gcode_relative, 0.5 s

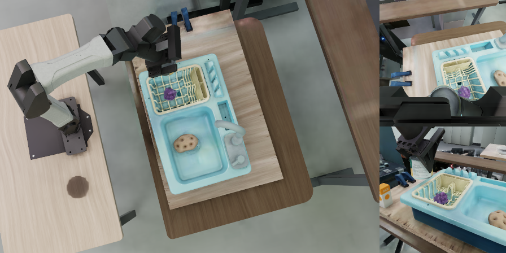R 370 87 151, 60 -12 -79, -21 -98 -1, 65. Camera 343 -289 1224, 5 15 -99, 97 -26 1

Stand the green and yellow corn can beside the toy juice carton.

G91 G1 X8.7 Y57.5 Z-13.5 A0.0 B-0.3 C2.8 S25.0
